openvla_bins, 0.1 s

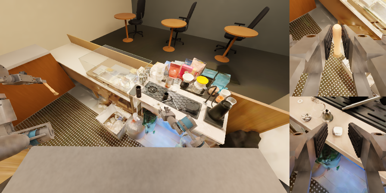R 157 102 871, -5 -20 98, 100 -4 4, 34. L -747 -107 719, -23 -8 97, 94 -26 21, 15. Base. Camera 781, 0 -62 -78

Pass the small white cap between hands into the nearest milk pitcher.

128 128 129 128 129 130 95 128 128 128 128 128 128 0 128 128 128
